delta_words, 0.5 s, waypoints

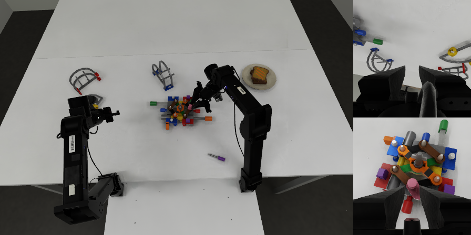R 60 826 528, -61 78 -14, -21 1 98, 24. L -309 734 431, 12 76 64, -98 20 -5, 25. Camera 908, -2 87 49, 100 2 0

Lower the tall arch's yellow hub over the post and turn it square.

R right 13 up 23 away 4 tipleft 2 close 1 L right 0 open 1
